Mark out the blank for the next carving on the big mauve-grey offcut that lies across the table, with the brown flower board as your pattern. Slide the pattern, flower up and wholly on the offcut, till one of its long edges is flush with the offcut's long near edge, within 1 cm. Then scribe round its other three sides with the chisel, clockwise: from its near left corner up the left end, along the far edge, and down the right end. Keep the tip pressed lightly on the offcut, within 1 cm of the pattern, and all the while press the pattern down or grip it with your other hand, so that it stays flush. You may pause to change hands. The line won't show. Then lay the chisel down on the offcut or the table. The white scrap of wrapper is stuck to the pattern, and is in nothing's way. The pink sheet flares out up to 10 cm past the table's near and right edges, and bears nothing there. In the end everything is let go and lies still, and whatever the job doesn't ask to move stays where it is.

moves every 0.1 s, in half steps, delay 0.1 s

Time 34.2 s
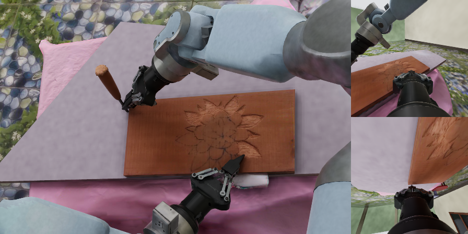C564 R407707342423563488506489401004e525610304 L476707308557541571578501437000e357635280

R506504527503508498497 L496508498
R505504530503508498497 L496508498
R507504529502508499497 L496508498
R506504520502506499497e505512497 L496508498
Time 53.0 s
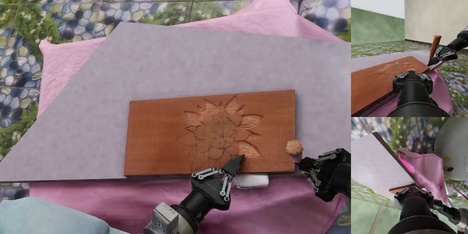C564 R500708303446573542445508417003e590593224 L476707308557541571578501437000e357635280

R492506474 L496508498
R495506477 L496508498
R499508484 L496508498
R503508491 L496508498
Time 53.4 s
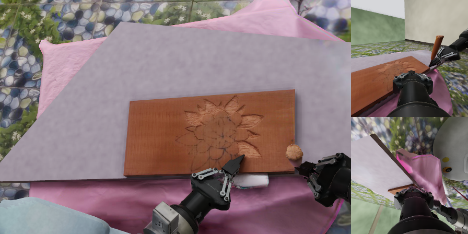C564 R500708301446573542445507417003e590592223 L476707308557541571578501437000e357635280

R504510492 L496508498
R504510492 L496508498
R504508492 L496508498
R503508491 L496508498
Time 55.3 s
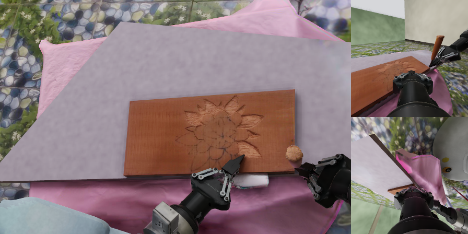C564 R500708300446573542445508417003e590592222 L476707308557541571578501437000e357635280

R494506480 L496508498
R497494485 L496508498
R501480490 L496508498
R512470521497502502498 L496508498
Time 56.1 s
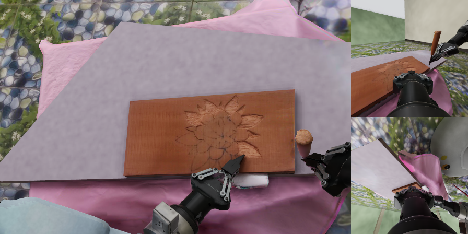C564 R505704307446574539440499420003e590592221 L476707308557541571578501437000e357635280

R523480571498508504498 L496494498
R523478576496512505498 L494486499
R519476572497510507498 L496482501
R521478572499508506498 L493472507503500501535
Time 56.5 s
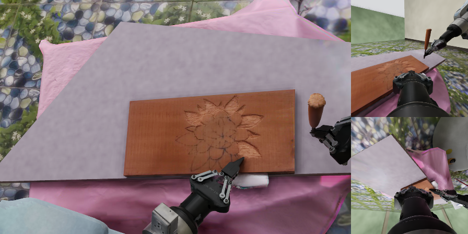C564 R510702319446574540435493425003e590593226 L476707307557543570578501437000e356634280

R525478577497510507498 L489462509504500499535
R521476572497510507498 L488462510503500498528
R521476572498510504498 L487458509502500499540e473482492
R521478575496510505498 L482452509502500499540e466478489
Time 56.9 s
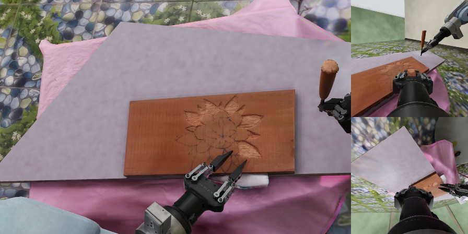C564 R515700330447575540430487430003e589595231 L473702307557543570577501437042e353631279

R512478554484528515498 L485448510503500498540
R504484528473546525498e499510503 L488452510503500498540
R495488511460560534498e501510494 L495466511503500498531
R494492506451572542498 L499478510503500498518
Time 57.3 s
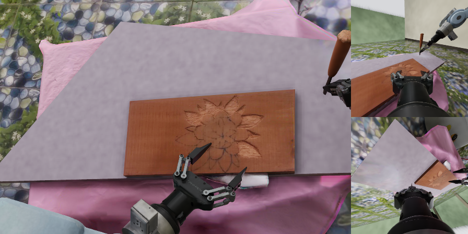C564 R517699336447574541416462461003e589596235 L470696307557543570578501437098e348628278

R494492506449576543498 L501484509504500499506
R499492506448576541498 L501484509
R497490507448574541498 L501486509
R497490509450574540498 L501486509
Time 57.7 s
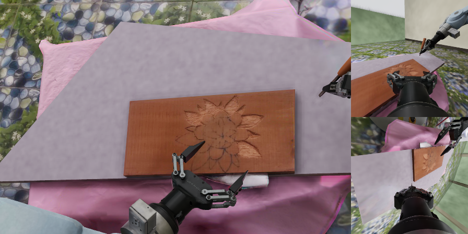C564 R516699335447574541431434530003e589597234 L470696307557542571577501437103e348628278

R498490511450576540498 L502490506
R497490509448576541498 L501492504
R497490507448576541498 L499496503
R498492508448576541498 L499498503
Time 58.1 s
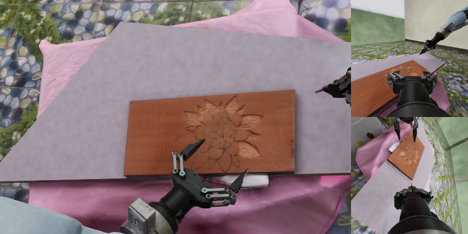C564 R516698336448575541484444582003e589597234 L470695308557541571577501437103e348627278

R498492508448576541498
R498492508448576541498
R499492506457564536498
R499492506464554529498e500510493
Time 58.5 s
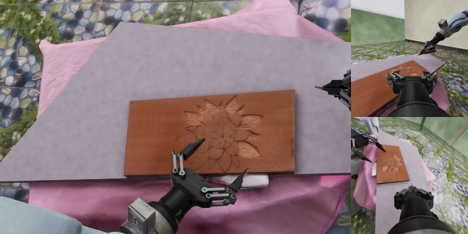C564 R516698335447575541544483588003e589597234 L470695308557541571577501437103e348627278

R500508507481536518498e499512496
R496524508495524511498
R493536500497520507498
R491530501499516506498
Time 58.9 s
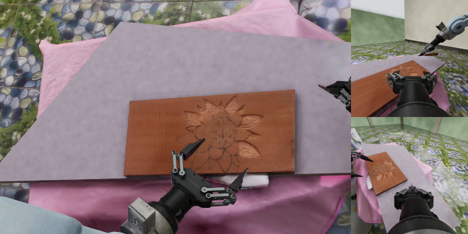C564 R517703337451574545564495577003e589599234 L470695308557541571577502437103e348627278

R489522502500512507498
R492514503499510506498
R495512503499508503498
R494508506499506503498
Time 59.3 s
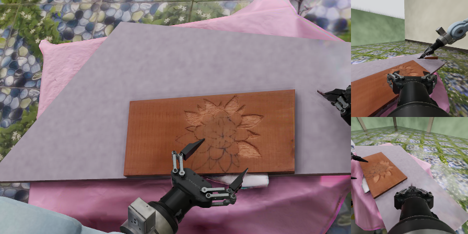C564 R517708336452573549570498572003e589600235 L470695308557541571577502437103e348627278

R493508504499504503498
R496506508501504502498
R497504507501504502498
R494504506
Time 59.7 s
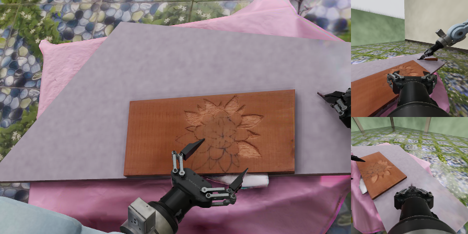C564 R516710336452573549571499570003e588601236 L470695308557541571577502437103e348627278

R497504507
R497500507
R497496507
R497496507
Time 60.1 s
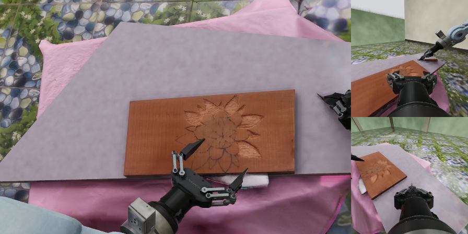C564 R516711336452573549572500570003e588602236 L470695308557541571577502437103e348627278

R497496507
R497496507
R497496507
R497496507
R498496504
R499496503
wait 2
R498498501500500500529
R498496501500500500529
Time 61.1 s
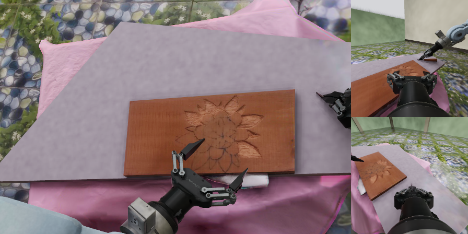C564 R516711337452573550572500570008e588601236 L470695308557541571577502437103e348627278

R503484498500500500539
R506472491500500500523
R511456488501500502535
R511448483501500502526
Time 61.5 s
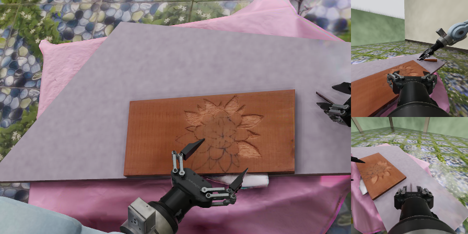C564 R517706335452572550572500570053e589598232 L470695308557541571577502437103e348627278

R519438478500500500536
R522430471500498500524
R524432475500500500529
R520440475500500500518
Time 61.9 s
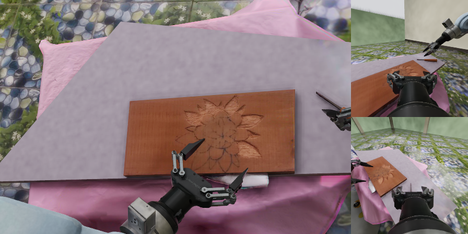C564 R523694330453573550572500569093e590592224 L470695308557541571577502437103e348627278

R507466486501498502511
R499488496
hold
hold
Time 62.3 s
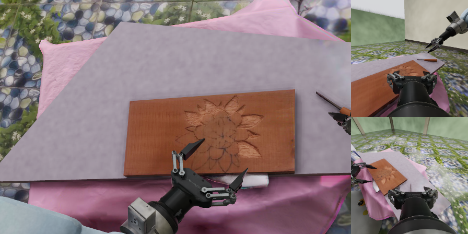C564 R524689329452572550572500570103e590588219 L470695308557541571577502437103e348627278

hold
hold
hold
hold
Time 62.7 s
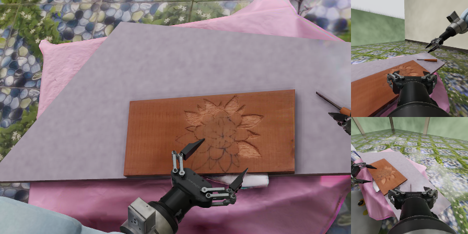C564 R524689329452572550572500570103e590588219 L470695308557541571577502437103e348627278

hold
hold
hold
hold
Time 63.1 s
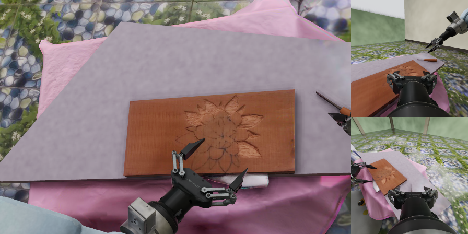C564 R524689329452572550572500570103e590588219 L470695308557541571577502437103e348627278

hold
hold
hold
hold
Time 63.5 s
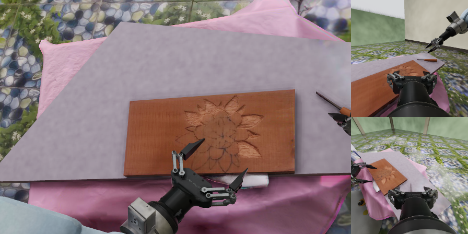C564 R524689329452572550572500570103e590588219 L470695308557541571577502437103e348627278

done
